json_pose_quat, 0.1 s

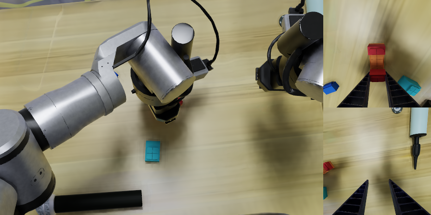R 378 -266 151, 24 -3 -97, -12 -99 0, 44. L 393 -26 38, 3 -5 -100, -92 -38 0, 31. Camera 153 -8 892, 27 -3 -96, -11 -99 0
{"right": {"position": [0.378, -0.266, 0.151], "rotation": [0.008, 0.991, -0.060, 0.123], "gripper": 0.044}, "left": {"position": [0.393, -0.026, 0.038], "rotation": [0.015, 0.831, -0.556, 0.026], "gripper": 0.031}}

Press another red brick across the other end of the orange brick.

{"right": {"gripper": 0.045}, "left": {"position": [0.394, -0.027, 0.039], "rotation": [0.015, 0.831, -0.556, 0.027], "gripper": 0.000}}
